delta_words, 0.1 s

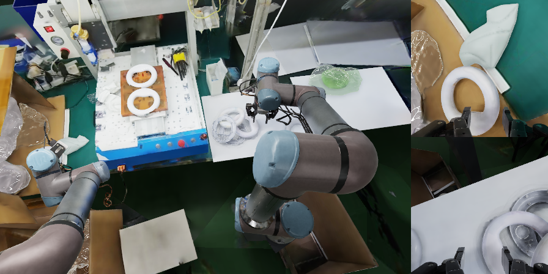R 256 939 526, 9 98 -18, -97 13 19, 52. L -673 959 318, -47 85 23, 74 53 -42, 45. Camera 1033, 0 91 42, 100 0 0

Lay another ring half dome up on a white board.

R left 78 up 24 near 11 cw 10 tipright 5 open 1 L right 0 tipaway 0 open 1
